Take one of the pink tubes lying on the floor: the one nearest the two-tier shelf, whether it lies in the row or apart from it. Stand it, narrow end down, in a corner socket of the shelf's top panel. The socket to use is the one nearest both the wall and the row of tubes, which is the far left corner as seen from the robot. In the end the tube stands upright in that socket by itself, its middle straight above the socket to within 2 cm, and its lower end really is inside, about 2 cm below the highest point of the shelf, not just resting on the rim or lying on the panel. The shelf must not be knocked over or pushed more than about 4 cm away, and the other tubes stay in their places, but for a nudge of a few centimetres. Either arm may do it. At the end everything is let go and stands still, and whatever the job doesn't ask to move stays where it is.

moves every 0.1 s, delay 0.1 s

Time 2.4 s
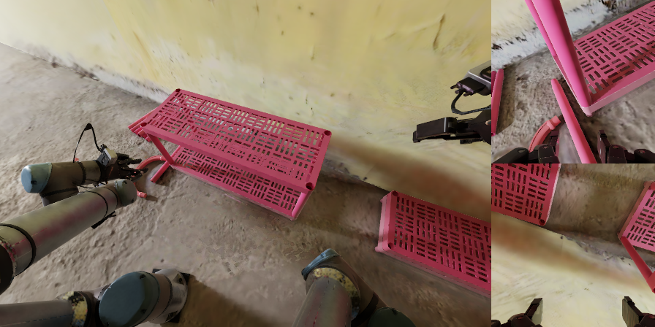C558 R602590316506587549401500513087 L387664351534574558570522432045

L496539509493468477500
L497536508495474481500
L498530507496483488500
L499525507498489492500
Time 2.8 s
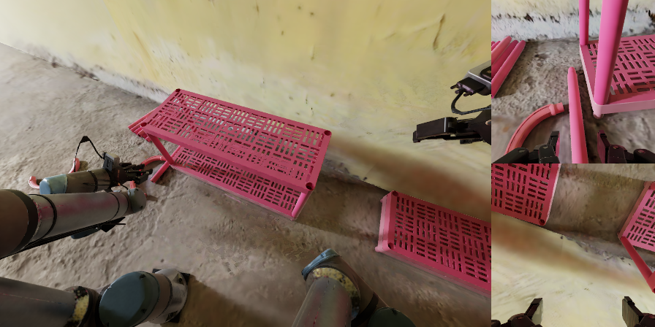C558 R602590316506587549401500513087 L386673354532571563587504452045

L499518505499494496500
L500511503499497498500
L500506501
L500503500
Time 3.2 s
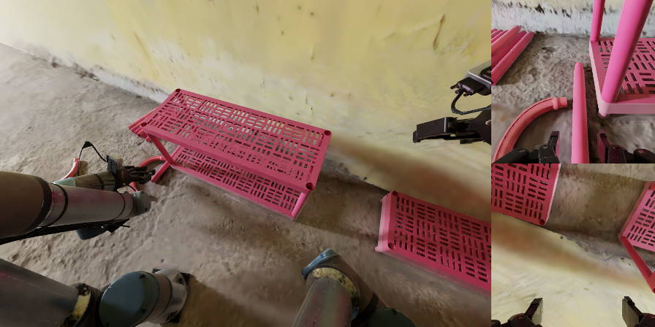C558 R602590316506587549401500513087 L386677355531571563590500456045

hold
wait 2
L504509504500501500500
L507516507
L510525512500502500500
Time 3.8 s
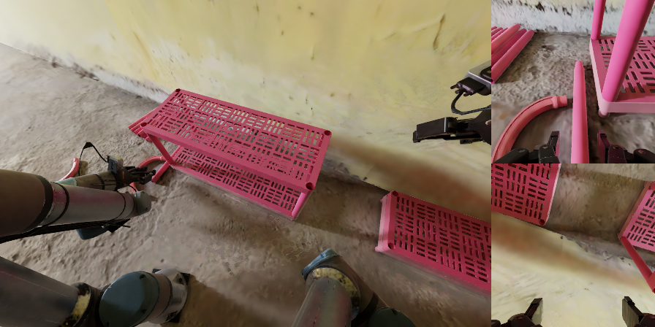C558 R602590316506587549401500513087 L386678355531571563590500456045

L512531516
L511532517
L510530516
L507524513
